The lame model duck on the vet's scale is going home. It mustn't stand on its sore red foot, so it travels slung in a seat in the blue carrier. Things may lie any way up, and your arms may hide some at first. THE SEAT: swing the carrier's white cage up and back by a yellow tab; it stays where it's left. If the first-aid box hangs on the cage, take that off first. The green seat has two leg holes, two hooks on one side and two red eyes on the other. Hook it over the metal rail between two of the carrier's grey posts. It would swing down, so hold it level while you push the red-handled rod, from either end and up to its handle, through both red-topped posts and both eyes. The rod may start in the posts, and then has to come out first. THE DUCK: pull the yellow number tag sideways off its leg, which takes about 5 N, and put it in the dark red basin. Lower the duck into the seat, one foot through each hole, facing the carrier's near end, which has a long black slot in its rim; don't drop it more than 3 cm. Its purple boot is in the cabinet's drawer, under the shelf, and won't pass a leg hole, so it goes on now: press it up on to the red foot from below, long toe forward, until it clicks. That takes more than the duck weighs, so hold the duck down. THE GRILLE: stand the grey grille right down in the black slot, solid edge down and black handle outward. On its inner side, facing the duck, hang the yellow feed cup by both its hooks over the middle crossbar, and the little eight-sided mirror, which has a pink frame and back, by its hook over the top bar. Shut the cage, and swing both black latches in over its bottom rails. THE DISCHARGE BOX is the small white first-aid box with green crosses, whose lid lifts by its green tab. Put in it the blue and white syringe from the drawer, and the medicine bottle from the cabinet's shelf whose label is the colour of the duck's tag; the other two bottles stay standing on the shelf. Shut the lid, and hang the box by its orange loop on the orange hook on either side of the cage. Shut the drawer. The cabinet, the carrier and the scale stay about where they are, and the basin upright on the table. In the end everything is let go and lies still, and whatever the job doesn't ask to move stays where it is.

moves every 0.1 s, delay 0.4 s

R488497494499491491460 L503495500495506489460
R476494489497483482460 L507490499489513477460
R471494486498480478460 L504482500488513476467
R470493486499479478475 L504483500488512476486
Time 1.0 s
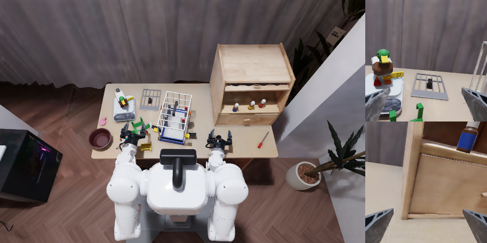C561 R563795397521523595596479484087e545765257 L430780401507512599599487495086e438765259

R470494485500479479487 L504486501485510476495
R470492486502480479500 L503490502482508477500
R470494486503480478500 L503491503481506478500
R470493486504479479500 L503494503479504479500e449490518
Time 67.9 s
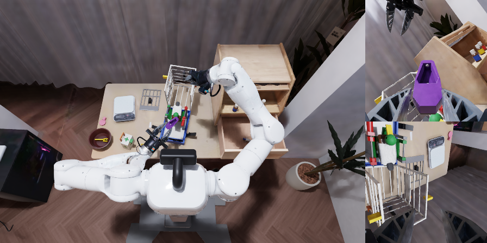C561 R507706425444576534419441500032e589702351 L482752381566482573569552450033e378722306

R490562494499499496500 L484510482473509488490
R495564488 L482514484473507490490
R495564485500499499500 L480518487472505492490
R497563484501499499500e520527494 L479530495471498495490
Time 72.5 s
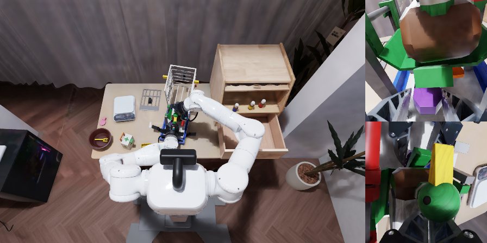C561 R489781423457586526410457494000e580720355 L485804413503546589598515489033e411758327

R501505498 L501498501508500488490
R501505498 L499499500508500490490
R501505498 L498500500505500493490
R501505498 L499497499502500497490
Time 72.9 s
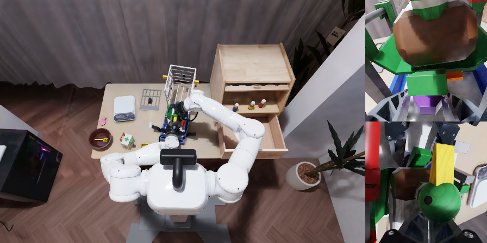C561 R489781423457586526410456494000e580720355 L486804414503546589598516489033e412758327

R501505498 L498494499
R501504498 L498492499
R501504498 L499492500
R501504498 L500495500e500502496
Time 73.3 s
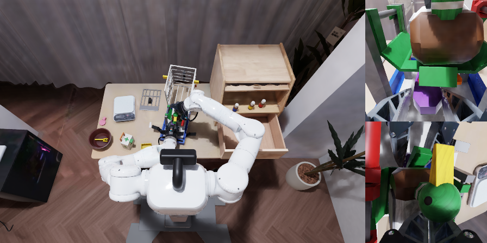C561 R489781423457586526410456494000e580720355 L486804414509537593599502490033e410758324

R501504498 L500497500e501502496
R501504498 L500497500
R501504498 L500497500
R501504498 L500497500
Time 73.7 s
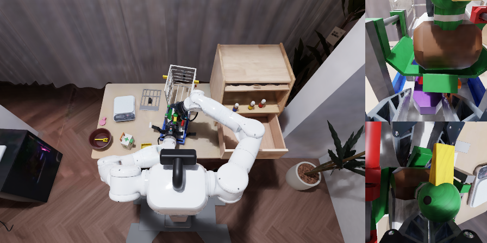C561 R489781423457586526410456494000e580720355 L486802414509537593599502490033e409758324

R501504498 L500497500
R501505498 L500498501
R501505498 L500498501
R501504498 L500498501501500500514
R501505498 L500498501501500500508
R501505498 L500500500500500500505
R501504498 L499504499
R501504498 L499503499
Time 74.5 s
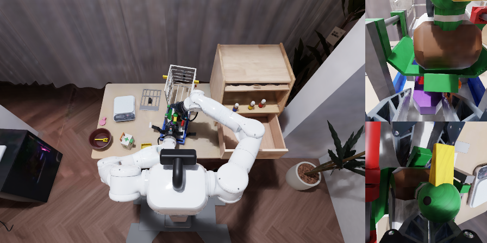C561 R489781423457586526410456494000e580720355 L486802414509537593599502490033e409758323

R501504498 L500502499
R509488494 L495495481500500499500
R517472489 L491488463501500498500
R533471487500507501500 L470489470501500494500
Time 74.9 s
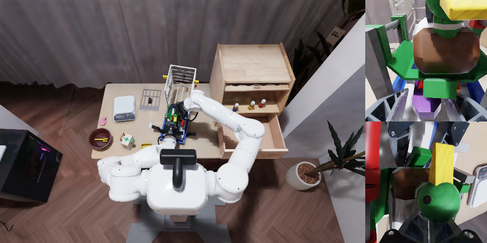C561 R489781423457586526410456494000e581720355 L486801414509536593599502490040e408758322

R545481483499515502500 L451492486502500491500
R555493478497520503500 L440495511499499495500
R556496476497522505500 L446497526496500498500e473472488
R559498476497522505500 L450495543496499500500e485481497
R558497476497522505500e536497447 L454503547493499502500
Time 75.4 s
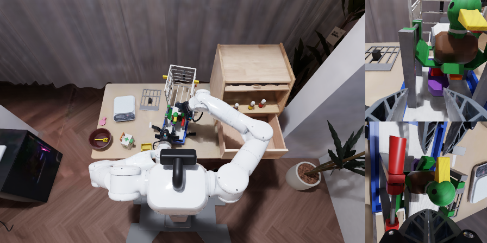C561 R499773418458587528410456502000e589716349 L476797404511534593599495490040e400753316

R558497476497523506500e531493443 L462505554493499503500
R558498475497522506500 L466507559492498503500
R560498476498522506500 L476511561491499503500
R560497476498523506500 L480513563492499505500
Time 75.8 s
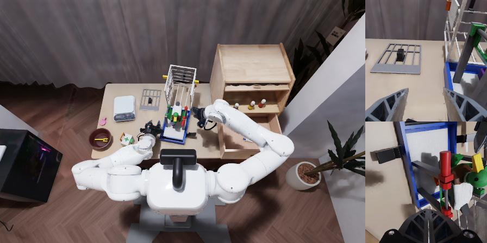C561 R519772409462586535417452529000e605715334 L457798414512539591599492491040e389743312

R560498476498523507500 L487517563491498505500e538512543
R559498476499522507500 L491519562490498505500e547508548
R537500485499513503500 L494510537495498502500
R513500495499504500500 L492501512
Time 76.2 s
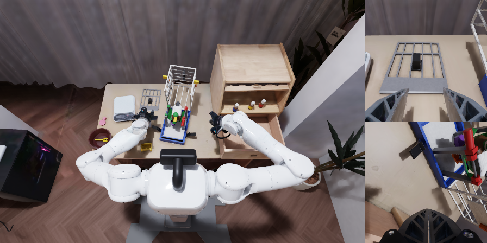C561 R545771398467583544440445558000e616708307 L444803440509553584600496492040e394743324

L496502500
hold
hold
hold
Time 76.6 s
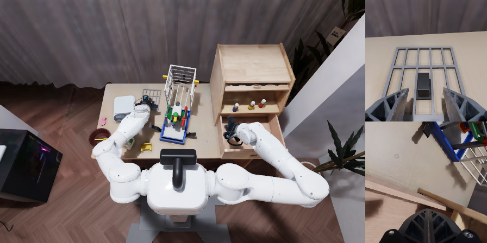C561 R563770390472582550459443571000e617699288 L442808459505561579600500494040e408746339

L499507507
L499513514
L500514516
L499513516
L499510513
L499506510
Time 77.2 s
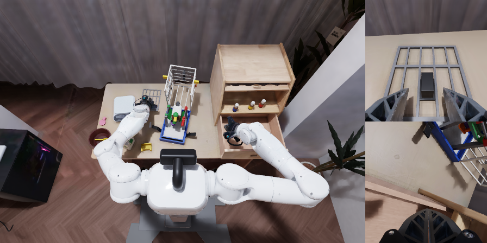C561 R563770390472582550459443571000e617699288 L441810461505561579600500494040e409746340

L499502505
hold
hold
hold
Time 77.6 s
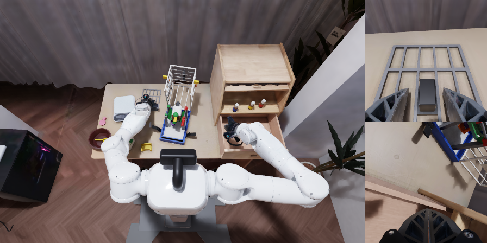C561 R563770390472582550459443571000e617699288 L441815466505562579600500494040e416746345

L501500501501501500460
L501500501501501500460
L500500500500500500476
L500500500500500500483
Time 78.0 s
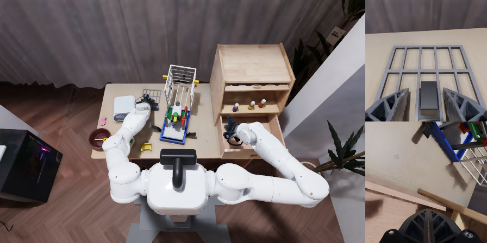C561 R563770390472582550459443571000e617699288 L441816467505562579600500494040e418746345

L501500500500500500483
L501500500500500500483
hold
hold
